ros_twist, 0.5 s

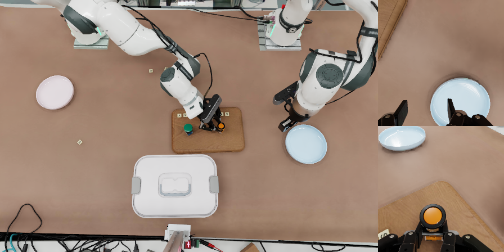R 529 169 69, 36 61 -71, 86 -50 0, 31. L 552 445 171, 9 6 -99, -56 83 0, 62. Camera 845 54 1082, -30 -2 -95, -2 100 -1

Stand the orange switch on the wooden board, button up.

right_twist: {linear: {x: 0.001, y: -0.001, z: 0.001}, angular: {x: 0.00, y: 0.00, z: 0.00}}
right_gripper: {position: 0.000}
left_twist: {linear: {x: 0.000, y: 0.000, z: -0.001}, angular: {x: 0.00, y: 0.00, z: 0.00}}
left_gripper: {position: 0.062}
